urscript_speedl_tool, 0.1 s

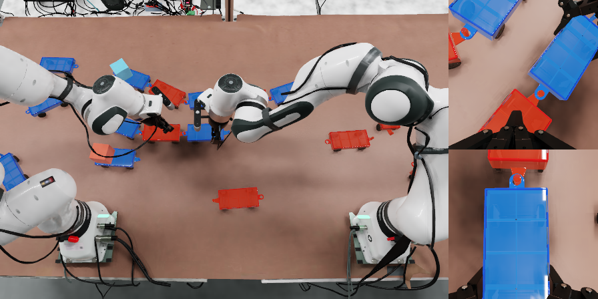R -59 1011 441, -21 98 -1, -4 0 100, 72. L -229 980 449, 36 93 2, 60 -22 -77, 0. Camera 1041, -1 94 34, 100 1 0

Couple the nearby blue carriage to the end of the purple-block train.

speedl(in_tool([0.000, 0.000, 0.000, 0.00, 0.00, 0.00]), a=5) # right
rq_move(162) # right
speedl(in_tool([0.002, 0.001, -0.005, -0.01, -0.01, 0.03]), a=5) # left
rq_move(254) # left
